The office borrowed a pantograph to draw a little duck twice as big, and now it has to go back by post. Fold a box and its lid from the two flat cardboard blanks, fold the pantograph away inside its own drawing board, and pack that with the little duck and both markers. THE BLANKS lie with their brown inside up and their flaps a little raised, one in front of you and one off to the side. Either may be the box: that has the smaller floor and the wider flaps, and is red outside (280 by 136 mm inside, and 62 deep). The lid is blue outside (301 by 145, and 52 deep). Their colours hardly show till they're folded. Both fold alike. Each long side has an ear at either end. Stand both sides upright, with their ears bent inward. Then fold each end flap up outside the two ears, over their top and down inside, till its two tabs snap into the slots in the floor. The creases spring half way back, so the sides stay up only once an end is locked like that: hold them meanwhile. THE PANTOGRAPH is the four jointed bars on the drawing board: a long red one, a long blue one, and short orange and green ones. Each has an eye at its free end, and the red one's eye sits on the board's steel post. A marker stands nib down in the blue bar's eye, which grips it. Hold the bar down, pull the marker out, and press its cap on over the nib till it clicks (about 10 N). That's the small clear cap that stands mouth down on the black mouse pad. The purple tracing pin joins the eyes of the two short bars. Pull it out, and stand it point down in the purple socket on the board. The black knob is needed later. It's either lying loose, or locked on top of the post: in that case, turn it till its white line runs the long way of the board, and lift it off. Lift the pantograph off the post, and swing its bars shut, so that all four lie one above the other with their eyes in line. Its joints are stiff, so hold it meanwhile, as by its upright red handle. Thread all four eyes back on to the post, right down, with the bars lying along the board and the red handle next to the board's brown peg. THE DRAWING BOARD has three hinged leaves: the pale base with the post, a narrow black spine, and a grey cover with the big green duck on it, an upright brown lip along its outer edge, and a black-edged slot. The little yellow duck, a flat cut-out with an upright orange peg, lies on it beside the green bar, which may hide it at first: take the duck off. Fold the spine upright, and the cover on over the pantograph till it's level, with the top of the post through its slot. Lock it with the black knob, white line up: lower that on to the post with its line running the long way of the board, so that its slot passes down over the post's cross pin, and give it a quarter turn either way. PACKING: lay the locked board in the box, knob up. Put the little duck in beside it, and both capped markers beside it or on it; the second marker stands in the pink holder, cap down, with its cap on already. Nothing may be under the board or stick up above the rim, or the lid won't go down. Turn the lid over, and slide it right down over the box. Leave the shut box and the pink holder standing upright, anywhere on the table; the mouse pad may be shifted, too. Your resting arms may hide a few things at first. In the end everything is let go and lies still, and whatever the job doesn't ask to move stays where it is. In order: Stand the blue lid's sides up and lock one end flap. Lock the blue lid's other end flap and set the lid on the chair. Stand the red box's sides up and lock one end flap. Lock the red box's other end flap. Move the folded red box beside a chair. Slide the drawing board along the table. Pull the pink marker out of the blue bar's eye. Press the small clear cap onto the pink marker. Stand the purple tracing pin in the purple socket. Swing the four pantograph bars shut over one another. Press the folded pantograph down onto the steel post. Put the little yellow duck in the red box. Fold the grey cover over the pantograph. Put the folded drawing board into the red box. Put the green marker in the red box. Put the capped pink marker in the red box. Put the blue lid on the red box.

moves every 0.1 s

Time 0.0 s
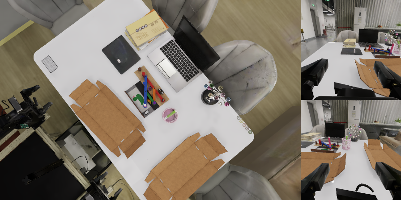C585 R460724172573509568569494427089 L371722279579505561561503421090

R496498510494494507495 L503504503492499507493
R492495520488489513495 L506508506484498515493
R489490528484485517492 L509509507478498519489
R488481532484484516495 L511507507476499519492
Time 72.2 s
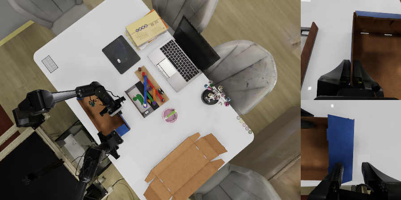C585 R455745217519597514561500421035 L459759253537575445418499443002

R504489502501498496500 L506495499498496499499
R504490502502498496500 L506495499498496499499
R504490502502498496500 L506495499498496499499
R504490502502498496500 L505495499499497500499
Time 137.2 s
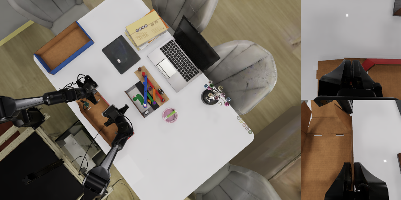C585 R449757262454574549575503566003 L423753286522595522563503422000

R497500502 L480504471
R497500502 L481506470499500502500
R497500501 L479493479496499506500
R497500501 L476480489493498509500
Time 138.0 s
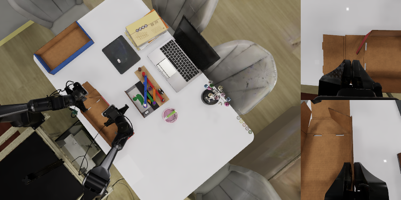C585 R449757262454574549575503566003 L411746275516597518563504422000

R497500501 L466507477497499507500
R498499501 L463510475498499506500
R498499501 L464510477498499506500
L466514479499499505500
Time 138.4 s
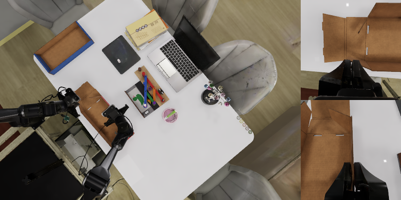C585 R449757262454574549575503566003 L401746268515598516563504422000

L469518480500500504500
L477530487499500505500
L487538494499500505500
L505529506499499504500
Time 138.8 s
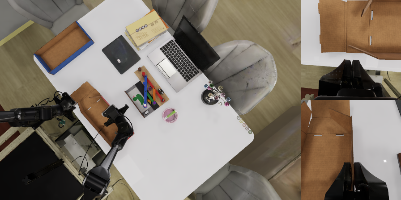C585 R449757262454574549575502566003 L395752264515598516563503422000

L517519513499499504500
L523511517499499505500
L526508518499499505500
L526507516499500505500
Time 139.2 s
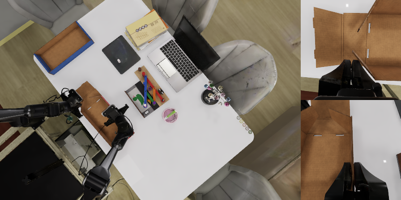C585 R449757262454573550575502566003 L404753269516597517563503423000

L526507513499499505500
L516494513498499505500
L506481513498499504500
L498483510498500505500
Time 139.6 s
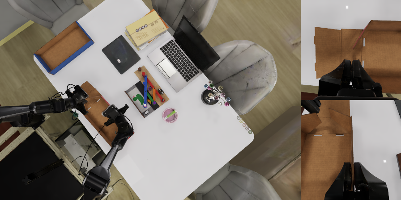C585 R449757262454573550575502566003 L411749273516597517564503423000

L487490514497500504500
L479496520496499502500
L472502527495499500500
L467508530494500499500
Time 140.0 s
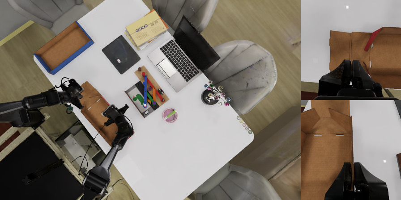C585 R449757262454573550575502566003 L405745281517597515565500424000

L474510523494501499500
L476509523494501497500
L477508523493500496500
L479507520493500496500
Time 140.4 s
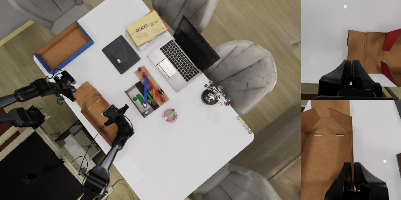C585 R449757262454573550575502566003 L397746290521597510565494424000

L483511517494500497500
L487514513494500497500
L489516512494500497500
L493514507495500498500
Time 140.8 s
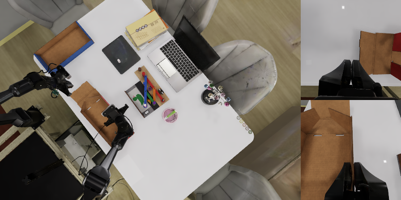C585 R448757262454573549575502567003 L392748295525596508564490424000

L498517502496500499500
L501519499495499500500
L501521498495498501500
L501521498495498501500
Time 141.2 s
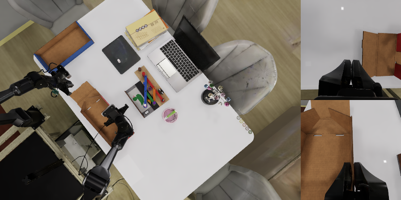C585 R448757262454573549575502567003 L391750296526596508563489423000

L501520498495498501500
L501520498495499500500
L501519497495499500500
L501517497496499500500
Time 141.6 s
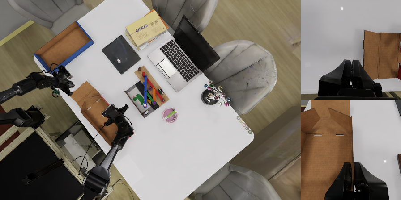C585 R448757262454573549575502567003 L392753296527596508563489423000

L500514497496498501500
L500511497495498501500
L500511497495498501500
L500511496495499501500
L500510496495499501500
L500511497495498501500
L500511497495498501500
L500510497495498501500
L500510496495498501500
L499510497495498501500
L499511497495498501500
L500510497495499501500
L500510496495498501500
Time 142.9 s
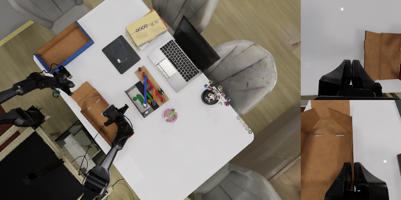C585 R448757262454573549575502567003 L392754297528596509563489423000

L500510496495498502500
L500510496495498502500
L500510496495499501500
L500510496495499501500
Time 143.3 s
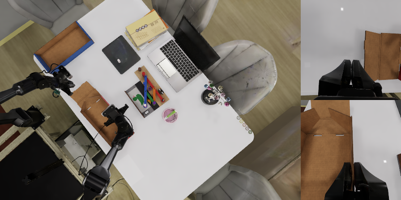C585 R448757262454573549575502567003 L392754297528596508563489423000

L500510496495499502500
L500510497495499502500
L500510496495499501500
L500510496495499501500
L500510497495499501500
L500510497495498501500
L500510496495498501500
L500510497495498501500
L500510497495499501500
L500510496495499502500
L500510497495498502500
R501508497498499499499 L496524494494497502500
R502515494496498498499 L493539492492495503500
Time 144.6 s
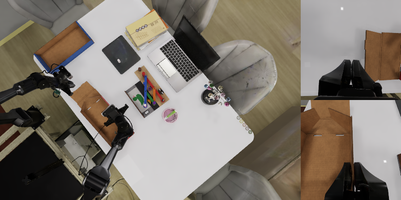C585 R448757262454574549574502567003 L391756296527596508563488424000

R502515494496498498499 L493538492493496502500
R502519492495498498499 L496527494494496502500
R503525490493498497499 L499515497495497501500
R503530488492498497499 L505512489495498502500
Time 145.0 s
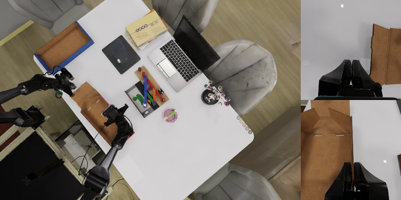C585 R448757262454574549574502568003 L390762295526596507565488425000

R503534486491497496499 L511513480494498502500
R503533486492497497499 L513504479489497498517
R503532487492498497499 L509494482484496495517
R502532486492498497499 L508486484482497492531
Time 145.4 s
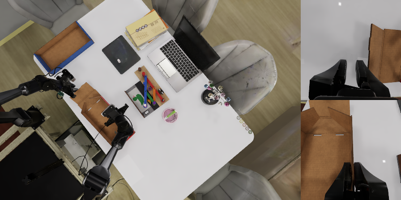C585 R449757262454575548573501569003 L393761292529596501566481427020

R501531487492499498499 L511479482481499490520
R502532487491499499499 L519481475486500493510
R502532487491499499499 L526485469492500497500
R502531487492499498499 L524491472494499499500
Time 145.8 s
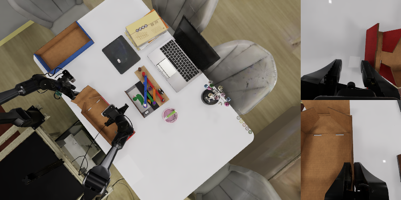C585 R449757262454575548573501569003 L399754286535593493563471429035

R502532487492499498499 L525498470495498500500
R502532487492499498499 L527502469496498501500
R502532487492499498499 L522504475496498501500
R502531487492499498499 L518500478495498501500
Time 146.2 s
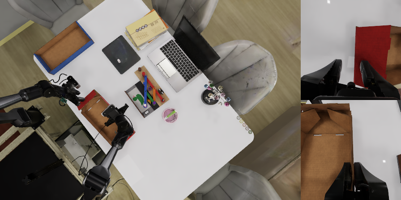C585 R449757262454575548573501569003 L405752278536593494563471428035

R502531487492499498499 L517496478495499502500
R502530487492500499499 L520497476496499502500
R502530487492500499499 L521500476496499502500
R502530487492500499499 L515506480492498500500
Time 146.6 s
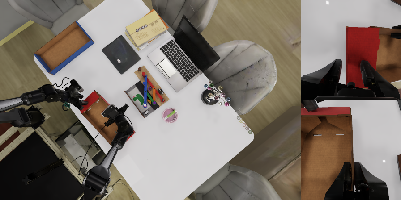C585 R449757262454575548573501569003 L411749273536593494563470428035

R501530487492499499499 L510510484488497497500
R501530487492499499499 L508512486486497495508
R501530487492499499499 L507512486485498494508
R501529488492499499499 L513512478484499494508
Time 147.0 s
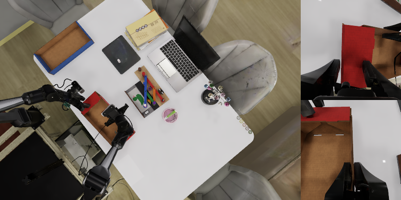C585 R449757262454575548573501569003 L414750269544589485562459433043

R500529488492499499499 L520512469483499493500
R500528488493499499499 L520511469484499494500
R499528488493500499499 L517509471485500495500
R499528488493500500499 L511509479490500499492
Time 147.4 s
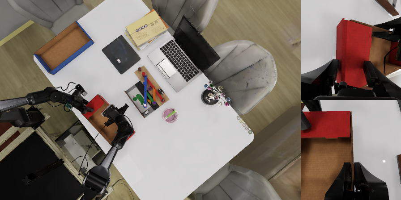C585 R449757262454575548573501569003 L419751263550583477558448437045

R500528488493500500499 L507510484494500502492
R500529488492500499499 L504512489499500506492
R500529488492500499499 L504512491502499508500
R500529488493500499499 L505513492504499509495
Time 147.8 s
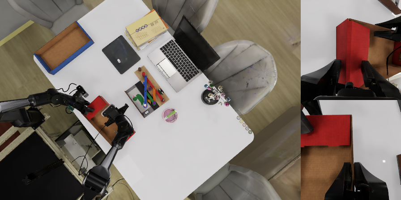C585 R449757262454575548573501569003 L420752263547586482559454434036

R500528488493500500499 L505513493505499510500
R501529488492500499499 L504514493505499511495
R502530487492500499499 L503515494506499511500
R502530487492500499499 L502515495506499512494
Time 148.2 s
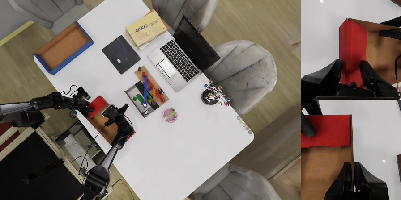C585 R449757262454575548573501569003 L420753263539592492562467429032

R502529487492500499499 L500515495507499512495
R501521491494500500499 L499516496507499512494
R500514494496501501499 L497518497506500512495
R499509496498501501499 L496519498506500512494
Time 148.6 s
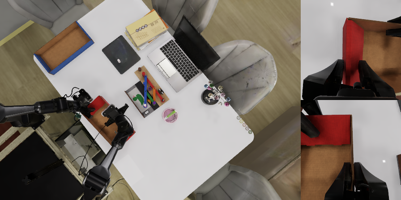C585 R449757262454575548573501569003 L419755264530595502565481426025

R498504498499502502499 L494519499507500513500
R497500500500502503499 L490520502510500515491
R497495502501503503499 L486521506512500517492
R497496502501502503499 L487523508508499514494
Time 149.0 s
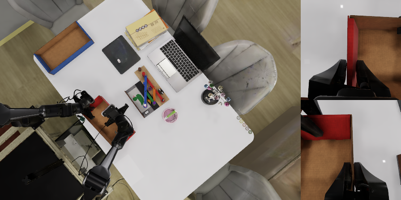C585 R449757262454575548573501569003 L418758265520597513566496425016

R497497501501502503499 L488525509504499510500
R497497501501502503499 L489521508501499507495
R497497501501502503499 L488519507500499507495
R497497501501502503499 L488518506500499507485
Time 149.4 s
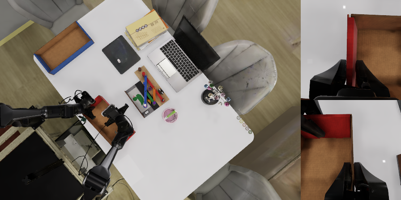C585 R449757262454575548573501569003 L418759266519597515566499425012

R497497501501502503499 L488518506500499507486
R497497501501502503499 L489518504500500507492
R497497501501502503499 L490517503500501506493
R497497501 L490517502499501507493
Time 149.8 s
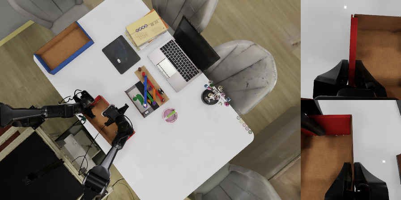C585 R449757262454574549573500568003 L418759266519597516567499426008

R497497501 L490517502499500507528
R498497501 L490517502499500506528
R498498500 L490517502499500506521
R498497500 L492512502500500505500
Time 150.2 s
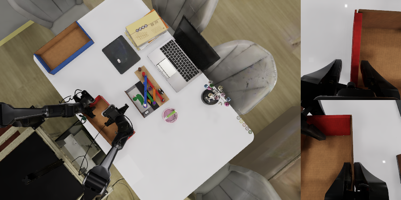C585 R449757262454574549573501568003 L417761267517597516567500426035

R498497501 L493511502500500505500
R498498501 L493511502500500505500
R498497501 L493510501499501505500
R498497501 L492496498499501504500
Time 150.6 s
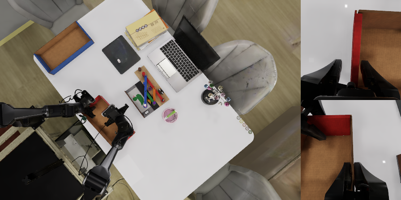C585 R449757262454574549573501568003 L417761267517597516567500426035

R498497501 L491482495500501503500
R498498501 L490472494500500503500
R498498501 L492475494
R499498500 L492479494499500503500
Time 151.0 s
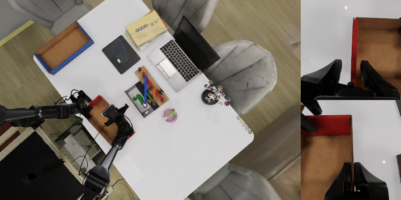C585 R449757262454574549573501568003 L416752266518597517566501425035

R499498500 L493483494499500503500
R499498501 L493485495499501503500
R498498501 L494488496499501503500
R498498501 L494491496499501503500
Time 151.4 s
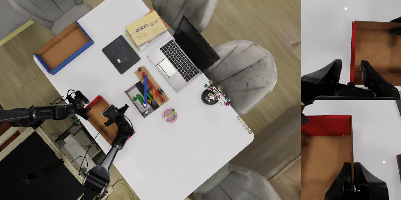C585 R449757262454574549573501568003 L415746265519597517566500425035

R499498501 L494493496499500504500
R499498500 L495494496499500504500
R499498501 L495495497499500504500
R499498501 L495495497499501503500
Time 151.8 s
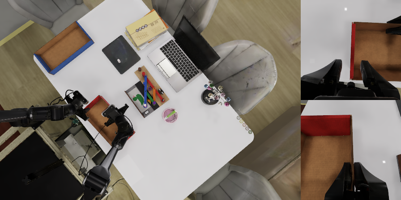C585 R449757262454574549573501568003 L415743265519597517566500425035

R499498501 L495496497499501503500
R498498501 L496499497499501503500
R498497501 L496502497499500504500
R499498500 L497504498499500504500
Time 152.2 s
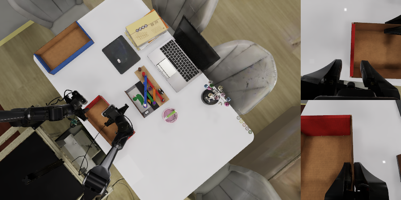C585 R449757262454574549573501568003 L414741264520596517566500425035

R499498500 L497504498499500504500
R499498500 L497504498499501504500
R499498501 L497504498499501504500
R499498501 L497504499499501504500
R499498500 L497505498499500504500
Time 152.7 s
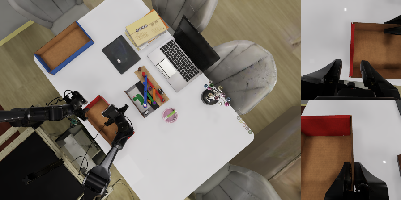C585 R448757262453573549574501568003 L414741264520596517566500425035

R499498500 L497505498499500504500
R499498500 L497505499499500504500
R500498501 L496505499499501504500
R500498501 L496505499499501504500
L497505499499500504500
R500498500500500500539 L498496501499500504500
R500498500500500500539 L499488503498500504500
R504495498500500499528 L510486511498503501500
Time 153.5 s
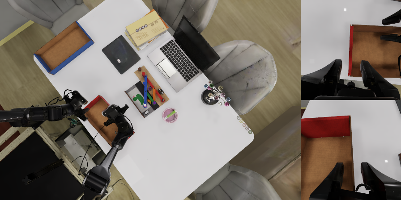C585 R448757262453573549575504565036 L415738264520596517566499425035

R507492495501498498508 L520487518498505498500
R509489493501498497500 L528490523498507496500
R509489493501498497500 L523498518498506498500
R514481490500499496500 L526503519498506498500
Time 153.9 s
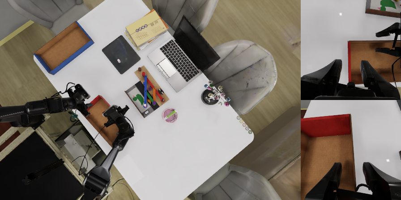C585 R449757260452573548576507565040 L423733271527595514561495421035

R518474487500500496500 L530504522498506496500
R521469483499500496500 L536503526498506494500
R518474487500500496500 L528503520499505495500
R514479491497502496500 L529501520500505494500
